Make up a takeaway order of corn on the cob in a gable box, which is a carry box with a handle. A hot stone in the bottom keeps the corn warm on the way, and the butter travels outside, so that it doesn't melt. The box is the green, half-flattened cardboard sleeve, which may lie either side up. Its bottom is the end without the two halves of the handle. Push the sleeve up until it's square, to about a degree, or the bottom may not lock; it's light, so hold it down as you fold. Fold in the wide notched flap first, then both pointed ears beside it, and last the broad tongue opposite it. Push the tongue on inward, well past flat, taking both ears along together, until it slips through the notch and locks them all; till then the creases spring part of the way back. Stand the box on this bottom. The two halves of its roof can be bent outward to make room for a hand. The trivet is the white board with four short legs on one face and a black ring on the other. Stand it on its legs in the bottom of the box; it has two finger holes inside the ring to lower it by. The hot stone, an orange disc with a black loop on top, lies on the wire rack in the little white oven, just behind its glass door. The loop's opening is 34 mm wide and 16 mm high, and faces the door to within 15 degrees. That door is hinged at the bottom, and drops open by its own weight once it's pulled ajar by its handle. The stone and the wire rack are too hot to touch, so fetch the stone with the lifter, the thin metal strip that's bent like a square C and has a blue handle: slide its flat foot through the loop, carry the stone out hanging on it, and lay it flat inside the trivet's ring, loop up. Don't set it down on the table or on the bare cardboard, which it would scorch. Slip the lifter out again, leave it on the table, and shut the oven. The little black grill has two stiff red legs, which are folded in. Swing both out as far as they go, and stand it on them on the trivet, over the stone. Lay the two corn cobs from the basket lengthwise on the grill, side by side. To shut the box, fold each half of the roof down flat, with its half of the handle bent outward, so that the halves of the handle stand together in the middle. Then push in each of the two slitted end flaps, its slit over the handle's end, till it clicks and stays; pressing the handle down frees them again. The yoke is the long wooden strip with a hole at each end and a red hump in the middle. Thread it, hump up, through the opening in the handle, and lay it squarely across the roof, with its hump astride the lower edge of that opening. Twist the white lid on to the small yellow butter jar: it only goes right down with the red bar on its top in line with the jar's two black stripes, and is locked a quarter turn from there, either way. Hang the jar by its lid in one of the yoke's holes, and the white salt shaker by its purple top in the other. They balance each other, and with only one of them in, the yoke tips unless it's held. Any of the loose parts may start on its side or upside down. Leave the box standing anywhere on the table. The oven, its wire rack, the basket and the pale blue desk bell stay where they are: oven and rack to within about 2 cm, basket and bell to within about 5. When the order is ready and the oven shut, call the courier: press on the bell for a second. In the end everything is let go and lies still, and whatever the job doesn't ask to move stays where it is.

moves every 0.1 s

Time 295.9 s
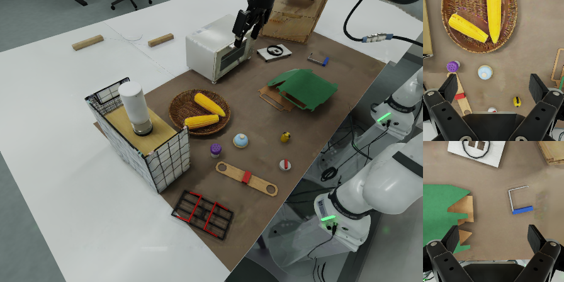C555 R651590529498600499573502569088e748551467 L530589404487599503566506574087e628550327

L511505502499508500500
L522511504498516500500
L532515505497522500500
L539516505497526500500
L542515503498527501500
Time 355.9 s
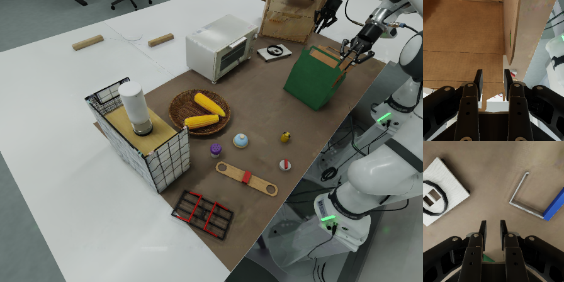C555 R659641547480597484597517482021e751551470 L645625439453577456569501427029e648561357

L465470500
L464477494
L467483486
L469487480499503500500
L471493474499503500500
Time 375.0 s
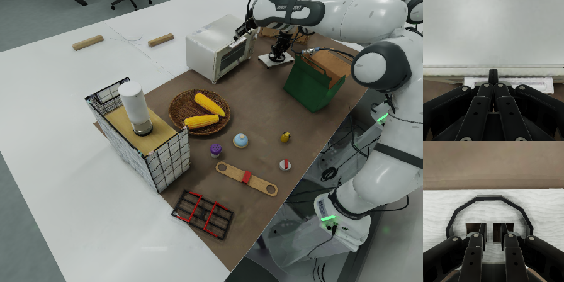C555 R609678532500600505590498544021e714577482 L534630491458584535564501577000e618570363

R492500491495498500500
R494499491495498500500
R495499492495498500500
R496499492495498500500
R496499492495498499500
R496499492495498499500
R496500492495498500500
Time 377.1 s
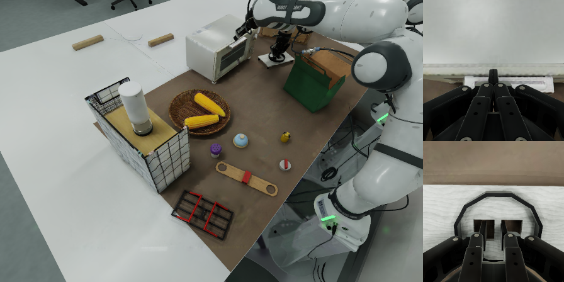C555 R607678530500600500589500546014e713579483 L535630491458584535564501577000e618570363

R499500500500500500481
R499500500500500500492
R499500500500500500492
R499500500500500500492
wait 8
R500477499
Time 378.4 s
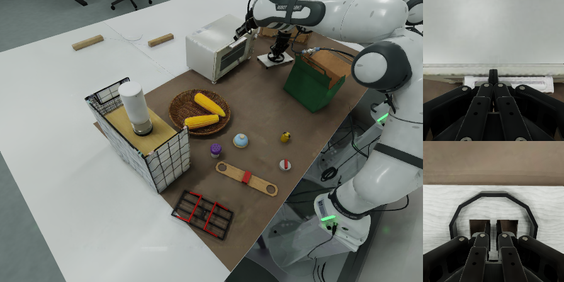C555 R607678530500600500589500546009e713578482 L535630491458584535564501577000e618570363

R500454499
R502433493500496500492
R506421487501492500492
R512419477501487500492
R517423469501482500492
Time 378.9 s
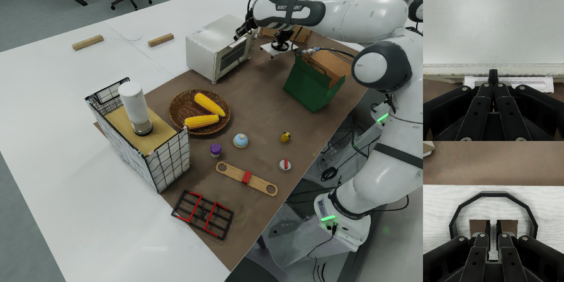C555 R606655526500600499584501554009e717573480 L535630491458584535564501577000e618570363

R520428465501479500492
R522431463501478499492
R524434462501477499492
R524436462501476499492
R524443461501476500492
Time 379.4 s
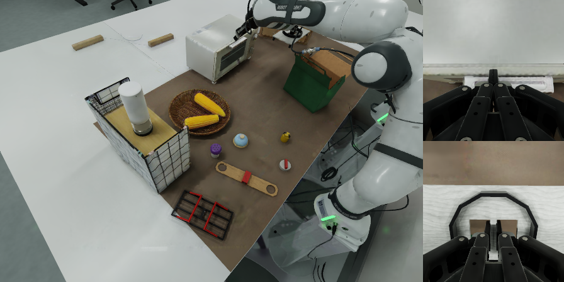C555 R611629511500600499564501577009e724564473 L535630491458584535564501577000e618570363

R524449461501475500492
R524461461501475500492
R525471461502475499492
R526482460502475499492
R526488460502474499492
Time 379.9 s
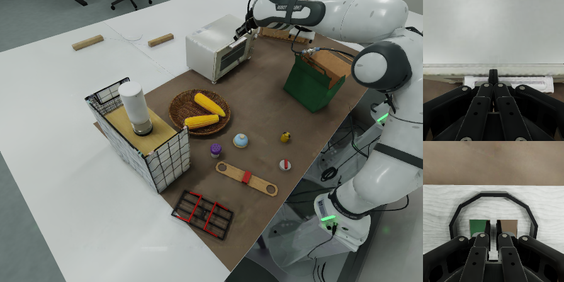C555 R616615495500600498535502594009e731558467 L535630491458584535564501577000e618570363

R527493460502474500492
R527496461502474500492
R528498462503475500492
R527500462503475501492
R526501462503475501492
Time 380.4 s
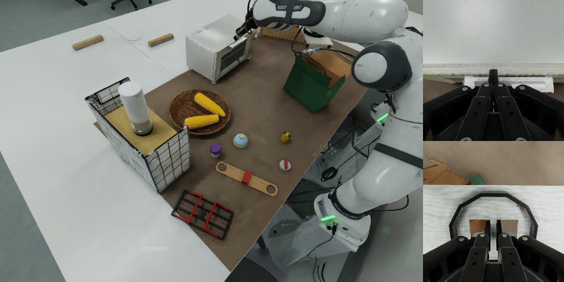C555 R622613478502600498500502600009e738554460 L535630491458584535564501577000e618570363

R524502463503475502492
R523502464503475503492
R522502464503475503492
R522502464503475503492
R522502465503475503492
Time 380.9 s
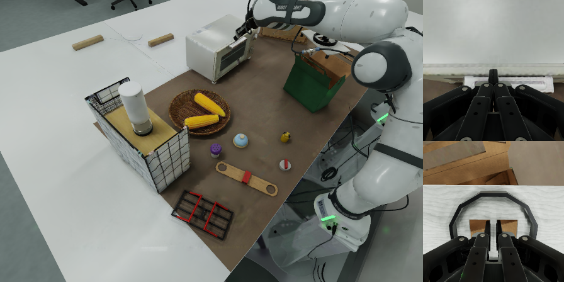C555 R629613462503600498466503594009e745550454 L535630491458584535564501577000e618570363

R520509467502477503492
R519515471502479503492
R514514483502486503492
R511520494503492504492
R507522501503497504492
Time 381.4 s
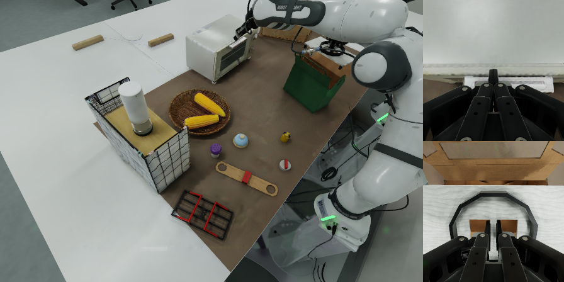C555 R633617451504600498445504584009e750549450 L535630491458584535564501577000e618570363

R506524504503499504492
R505518504502500503492
R505515504502500503492
R504512504502501503492
R503511504502501504492
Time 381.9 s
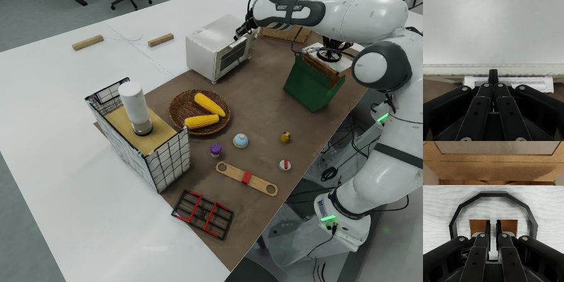C555 R634624451504600498444504583009e751549450 L535630491458584535564501577000e618570363

R503511504502501504492
R503511504502501504492
R503511504502501503492
R503510504502501503492
R503507504502501503492
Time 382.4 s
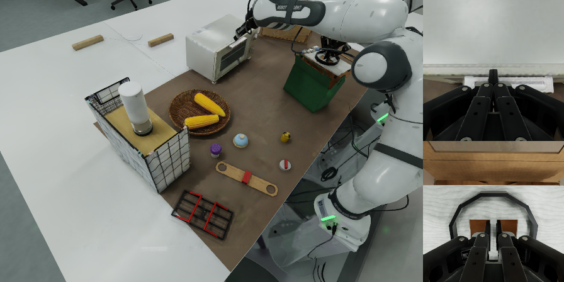C555 R634628451504600498444504583009e751549450 L535630491458584535564501577000e618570363

R502504504502501504492
R502502504502501504492
R502501504502501504492
R503501504502501503492
R503501504502501503492
R503500504502501503492
R503500504502501503492
R503500504502501503492
R503500504502501503492
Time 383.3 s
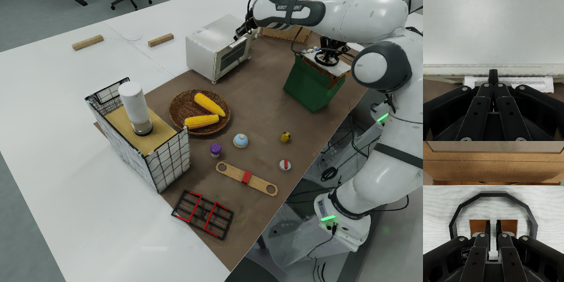C555 R634628451503600498444503583009e751549450 L535630491458584535564501577000e618570363

R503500504502501503492
R503500504502501503492
R503500504502501502492
R503500504
R502500504
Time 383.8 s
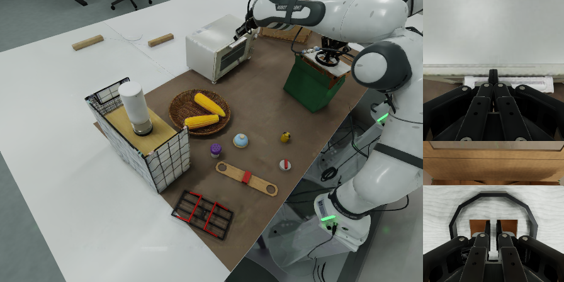C555 R634628452501600500444501583009e753549449 L535630491458584535564501577000e618570363

R500500504
R500500504
R499500504
R499500504
R499500504
R499500504
R499500504
R500500503
R500500502
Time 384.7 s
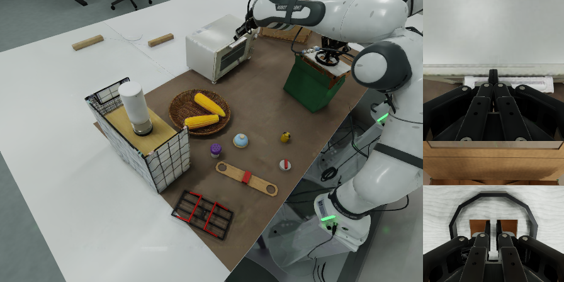C555 R634628452501600500444501583009e753548449 L535630491458584535564501577000e618570363

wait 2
R501515502
R502530504
R503532504
R503539503
R501542502
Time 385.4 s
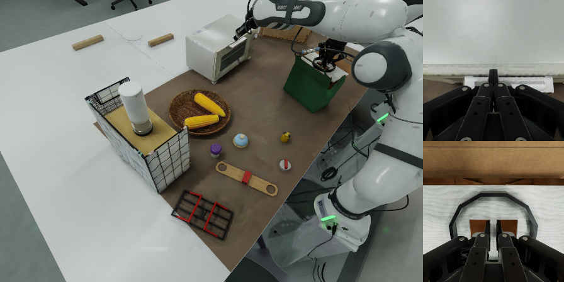C555 R635638453500600500445500583009e753549449 L535630491458584535564501577000e618570363

R499534501
R498537501
R497540500
R497533500
R497538500
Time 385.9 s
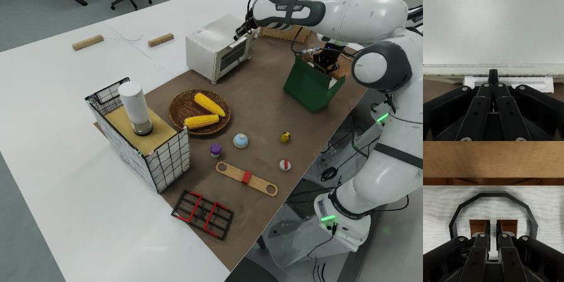C555 R636651453500600499445501584009e750549450 L535630491458584535564501577000e618570363

R496541499
R496534499
R496535498
R496533497
R496532497
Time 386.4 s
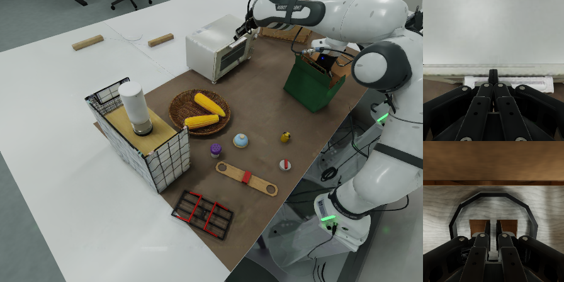C555 R636663454500600499445501583009e746550452 L535630491458584535564501577000e618570363

R496526496
R496523496
R496519496
R496518496
R496516496
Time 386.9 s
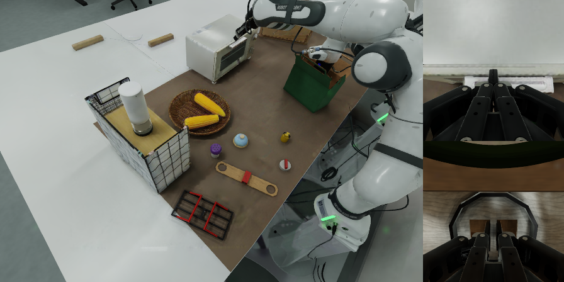C555 R636671454500600499445501583009e743551454 L535630491458584535564501577000e618570363

R496515496
R496514497
R496514497
R496514497
R496511497
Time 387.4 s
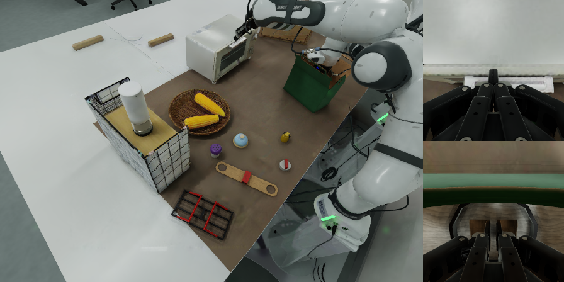C555 R636674454500600499445501583009e741552455 L535630491458584535564501577000e618570363

R496508497
R496506497
R496504497
R496503496
R496502497
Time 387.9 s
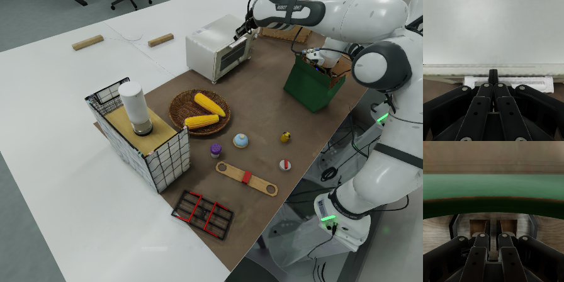C555 R636676454500600499445501583009e740552455 L535630491458584535564501577000e618570363

R496502498
R496502498
R496502498
R496502498
R496501498
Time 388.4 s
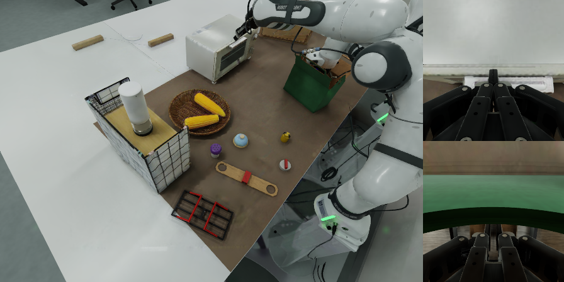C555 R636676453501600500445500583009e740553455 L535630491458584535564501577000e618570363

R496500499
R498500500
hold
hold
hold
